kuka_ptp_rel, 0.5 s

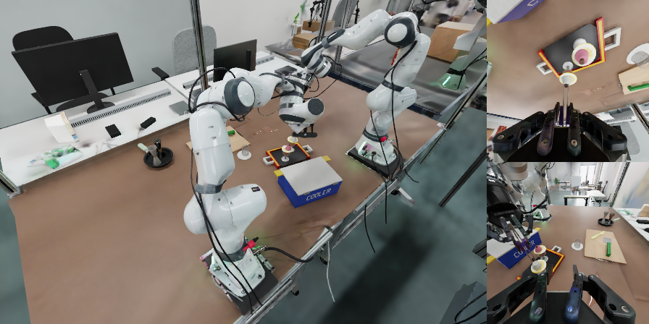R joints -27 0 42 -140 68 120 -132, 414 -224 217, -13 81 -57, 99 16 0, 45. L joints -17 37 -61 -111 94 138 86, 273 -157 207, 49 -44 -76, 67 75 0, 22. Camera -352 753 964, 55 -46 -70, -64 -77 0

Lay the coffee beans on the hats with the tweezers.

R: GRIP(45.4)
L: PTP_REL {A1 0.59, A2 0.42, A3 -0.57, A4 -0.12, A5 0.85, A6 -0.11, A7 -0.57}
L: GRIP(21.3)
